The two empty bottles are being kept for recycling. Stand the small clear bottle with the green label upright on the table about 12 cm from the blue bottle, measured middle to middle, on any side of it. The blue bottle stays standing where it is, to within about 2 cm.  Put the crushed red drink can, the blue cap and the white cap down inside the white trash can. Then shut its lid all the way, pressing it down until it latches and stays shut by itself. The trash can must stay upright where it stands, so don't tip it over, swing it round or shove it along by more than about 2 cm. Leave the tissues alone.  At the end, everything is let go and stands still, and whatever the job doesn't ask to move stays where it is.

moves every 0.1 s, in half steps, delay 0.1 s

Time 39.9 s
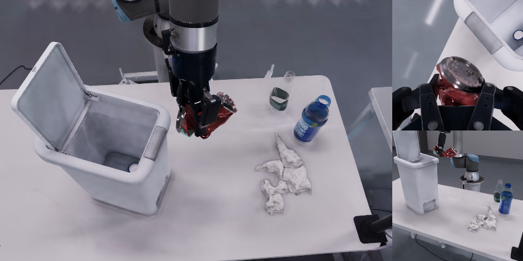C561 R499644332497593463552469420052

R315478504495494518490
R261472516494492524490
R269474529494494524490
R336482528497496519490
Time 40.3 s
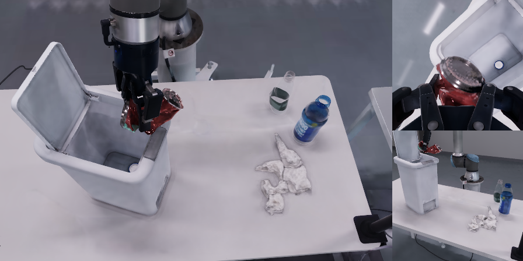C561 R467640334489591460558473423052

R421490517500498509490
R479496505
hold
hold
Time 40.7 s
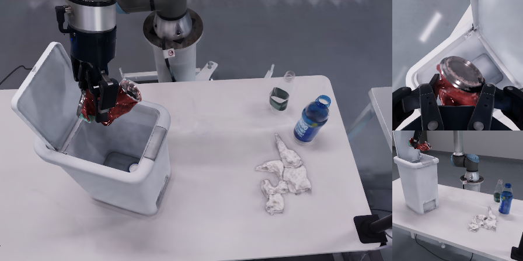C561 R452638337484590459560476424052

hold
R501542489507500499490
R504650471526500498490
R505782460549500497490
R502726474539500498490
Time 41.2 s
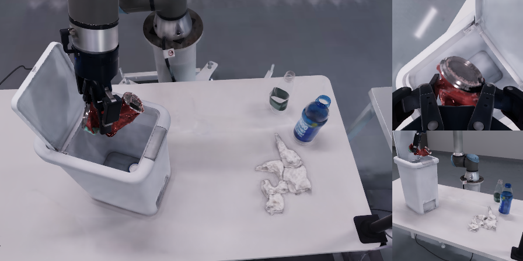C561 R453653334484593467560483422052

R500748496544500498490
R498746517544500498490
R499718515538502497490
R498622517522502498490
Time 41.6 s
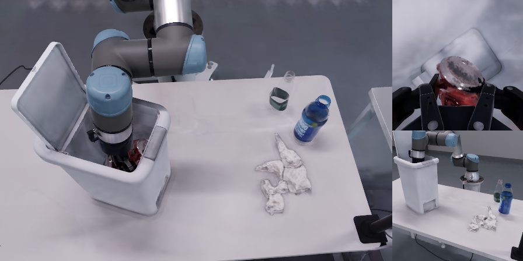C561 R453700333486599495560505420052

R499542506507502499490
R498534508507500499490
R499504502
hold
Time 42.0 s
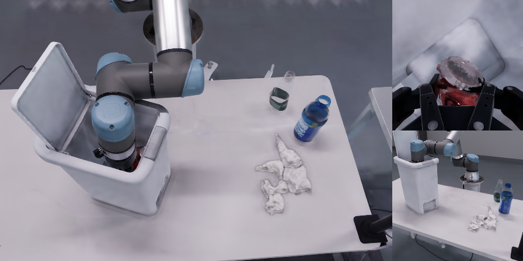C561 R453710334486599501560509420052

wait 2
R500500500500500500519
R500498500500500500519
R500498500500500500519
R500498500500500500514
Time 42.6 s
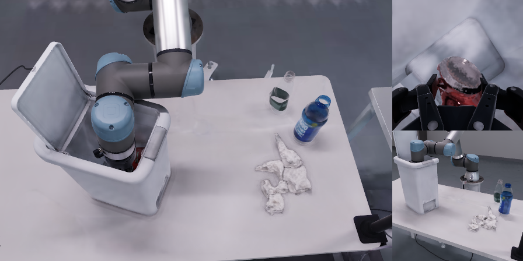C561 R453710334486599502560509420064

hold
hold
hold
hold
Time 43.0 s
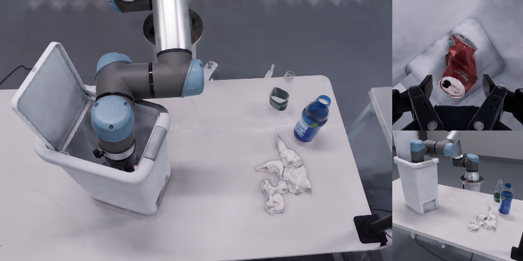C561 R453710334486599502560509420071

R502484501
R504446500499498497500
R511388501
R516332508498496495500
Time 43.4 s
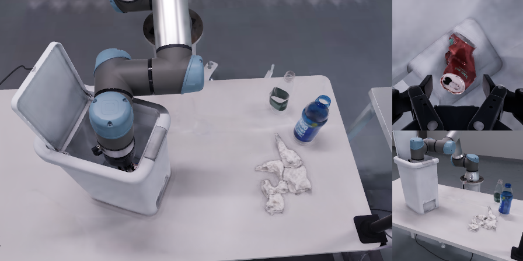C561 R453704334487599502560509421071

R517288527497496494500
R518258551498494492500
R517242579498494492500
R515240603498494490500
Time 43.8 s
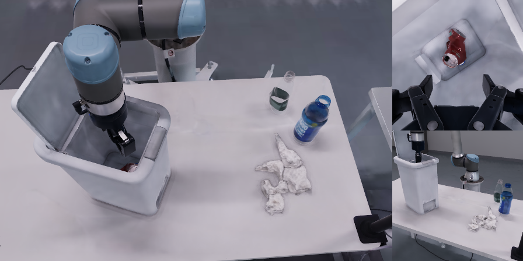C561 R456666340491600500562506422071

R512256626497494489500
R509282636496494491500
R505320632497496494500
R503364610497496496500
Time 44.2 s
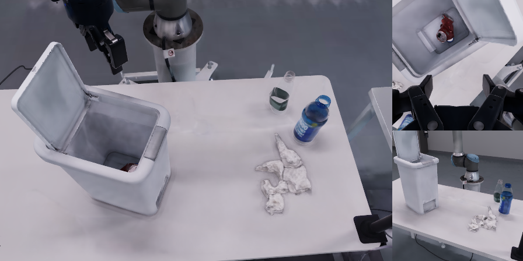C561 R458623363497600498565500424071

R503418572
R502464535
R502492508
hold
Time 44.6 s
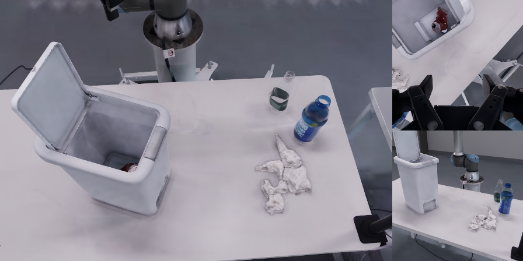C561 R458609375498600497566499425071

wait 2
R496504498502500496500
R483510493503502486500
R462520487503502472500
R439524479500504462500
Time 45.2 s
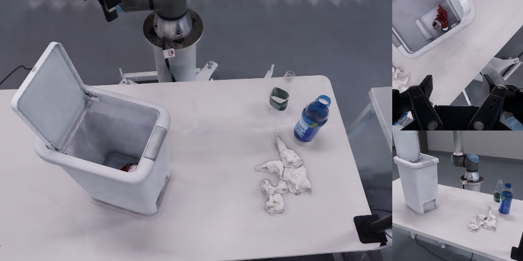C561 R456610374504600498566496425071

R418524470496504452500
R396518465487506448500
R376512464479508446500
R363504468471512448500
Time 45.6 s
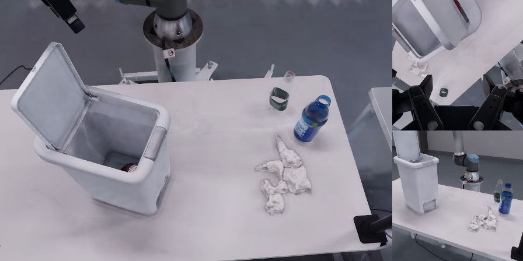C561 R441613369533594493559474424071

R357496476466512453500
R363490484465512463500
R384488493470510475500
R422492497481508485500
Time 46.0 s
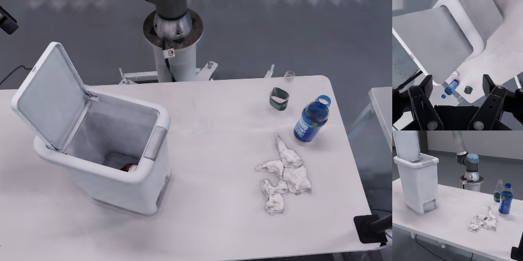C561 R417612365555579472543445429071

R464498499490504493500
R491502500
hold
hold
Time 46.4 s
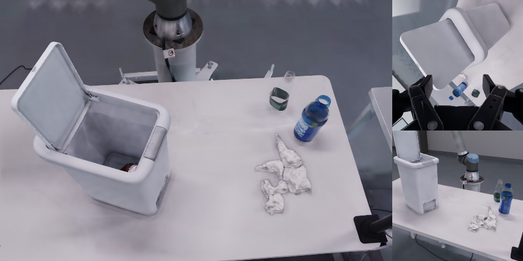C561 R410612365558574466538438431071

hold
R507508495504500502500
R526532480514498507500
R556566457528494515500
R586596437540492523500
R608618424544492532500
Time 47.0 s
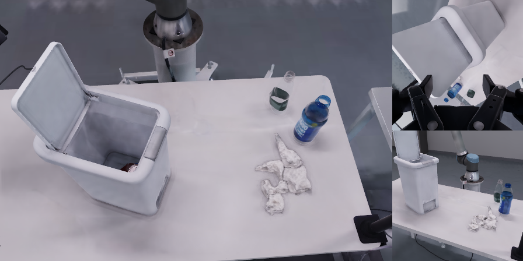C561 R416619361554580475543448426071

R622624420543494543500
R629622419537496549500
R632610421531498553500
R629596428522498552500
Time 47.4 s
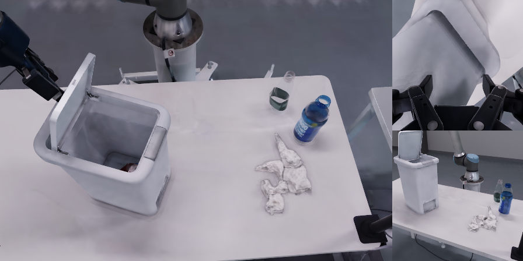C561 R438640346531595499555481419071

R614576438513498548500
R592556451505498537500
R560534468501500523500
R530520486502500510500
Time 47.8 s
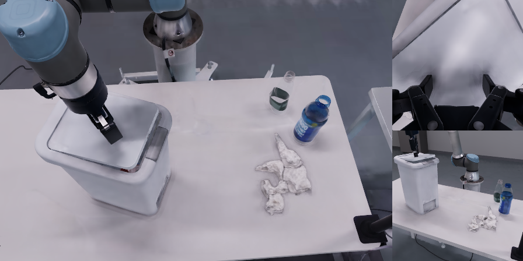C561 R457652336504600506558503418071

R508512498
R500508500
R500506500
R500506500
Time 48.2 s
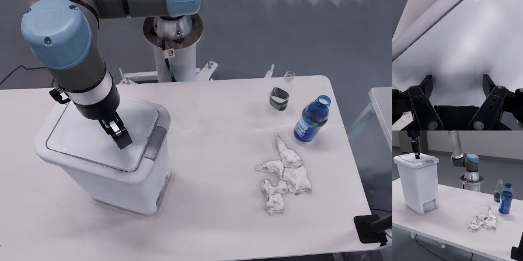C561 R460653335501600507558505418072

R500506500
R500506500
R500506500
R500506500
R500506500
R500506500
R500506500
R500506500
R500506500
R500512500
R500522500
R500526500
R500518500
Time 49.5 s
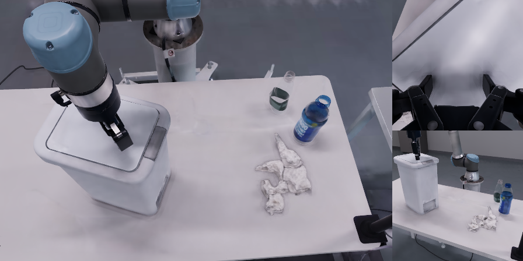C561 R460655335501600507558505418072

R500512500
R500510500
R500510500
R500510500
R500510500
R500510500
R500510500
R500510500
R500510500
R500510500
R500510500
R500512500
R500512500
R500498500
R500486500
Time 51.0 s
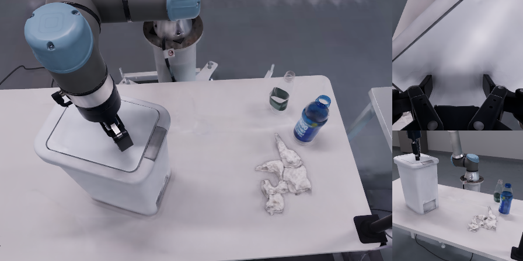C561 R460655335501600506558504418072

R500486500
R500480500502500501515
R500478500502500501515
R499470497500500500514
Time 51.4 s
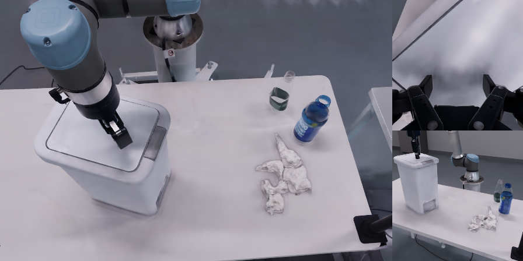C561 R460652335501600507558505418078

R501470498
R501468498
R500468500
R498472499
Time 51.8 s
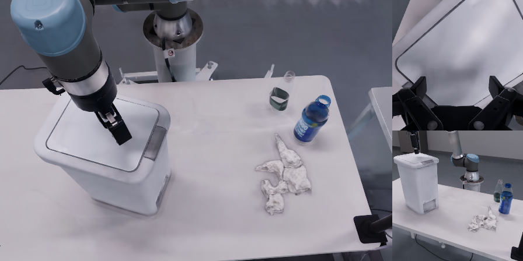C561 R460646335501600507558505418086

R498484499
R498496499
hold
hold
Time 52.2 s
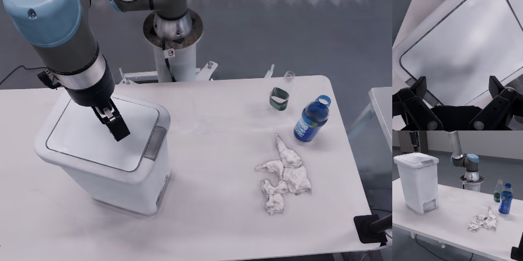C561 R460643335501600507558505418086

hold
hold
hold
hold
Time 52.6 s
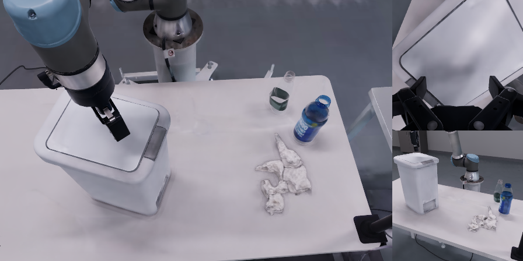C561 R459643335501600507558505418086

hold
hold
hold
hold
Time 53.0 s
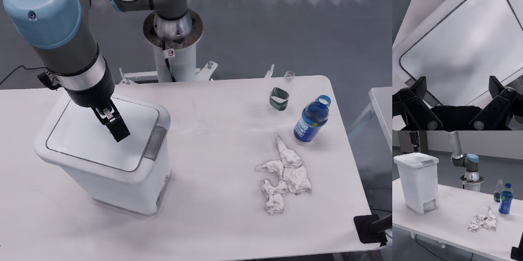C561 R459643335501600507558505418086

hold
hold
hold
hold
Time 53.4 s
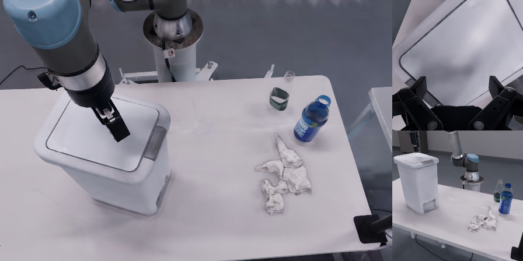C561 R459643335501600507558505418086

done
